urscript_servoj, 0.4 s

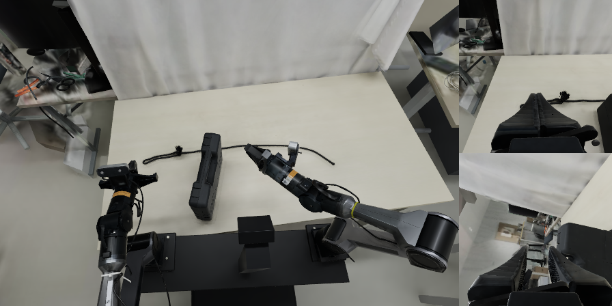R joints 46 65 -23 10 -32 70, 236 -46 304, 70 71 -8, 10 -20 -97, 26. L joints 8 30 -19 -8 19 8, 227 322 260, 90 8 -42, 9 -100 1, 0. Camera -102 25 956, 45 -1 -89, -5 -100 -1
servoj([0.8087, 1.1308, -0.4089, 0.1813, -0.5620, 1.2209]) # right
rq_move(189) # right
servoj([0.1445, 0.5289, -0.3384, -0.1381, 0.3277, 0.1445]) # left
rq_move(255) # left

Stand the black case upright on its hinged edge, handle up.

servoj([0.6819, 1.0484, -0.4334, 0.0885, -0.4362, 1.1837]) # right
rq_move(185) # right
